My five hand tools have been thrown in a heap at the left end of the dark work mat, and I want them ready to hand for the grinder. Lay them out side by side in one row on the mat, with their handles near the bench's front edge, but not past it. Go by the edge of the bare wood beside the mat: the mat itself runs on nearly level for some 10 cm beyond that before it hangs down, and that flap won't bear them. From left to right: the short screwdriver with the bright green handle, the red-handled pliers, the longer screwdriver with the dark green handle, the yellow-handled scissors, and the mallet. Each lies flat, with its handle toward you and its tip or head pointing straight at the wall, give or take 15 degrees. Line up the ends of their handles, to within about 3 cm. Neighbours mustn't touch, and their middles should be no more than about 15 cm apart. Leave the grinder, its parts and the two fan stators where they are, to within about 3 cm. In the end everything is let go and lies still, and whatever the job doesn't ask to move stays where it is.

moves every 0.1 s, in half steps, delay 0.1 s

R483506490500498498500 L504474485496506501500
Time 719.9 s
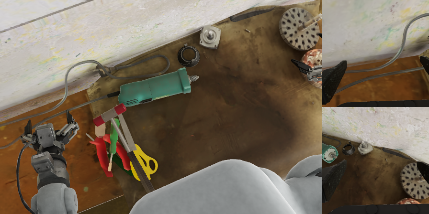C578 R589759345443557559573501569101e611735217 L421793311478555580597501526101e456740160

R465510480500496498500 L508450469492510501500
R456512473498494498500e508476469 L506434467492512503500
R456512473497490496500e527464474 L504444455490518503500
R451518468497484492500 L499452444486524504500e415424449
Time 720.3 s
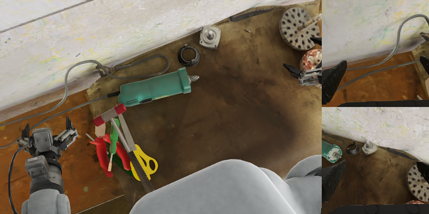C578 R583761342442558558571500571101e611734214 L423785305484560578598503518101e450734155

R456514473497486494500 L493464444486520504500e411420455
R454512474497484494500 L490472443489524506500
R450514470497480492500e532472500 L491482433486530504500
R458512475497484494500e532472500 L483488446488520504500
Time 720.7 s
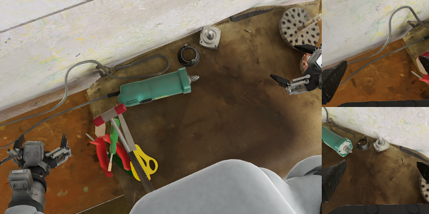C578 R574763336439562550563498578101e614730212 L423779294497567574600505500101e435718147

R456516472496484497500 L483490450488522504500e431402483
R445518467495480495500 L488492441488534500500e422384488
R435518462497476494500 L480498438488538502500
R434516460497476496500 L474502441488534502500
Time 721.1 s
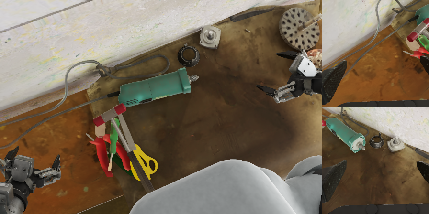C578 R565767331436565541552498586101e620726214 L422776283513572568597504477101e422699143

R436518460497476496500e529484518 L477500451490536501500
R436518462497474496500e531484524 L478500456492536501500
R436518460498474498500 L481502462496536499500
R436518462498476498500 L484500468497536496500
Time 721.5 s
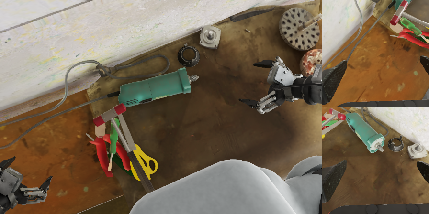C578 R552770324432568528536498593101e625723218 L421776273531575558587501451101e414688145

R435516462498476500500 L482502470497536496500
R435516464500474502500 L482502474499536496500
R435516464500476502500 L483502478503536494500
R437518464498476502500 L485502482505536491500
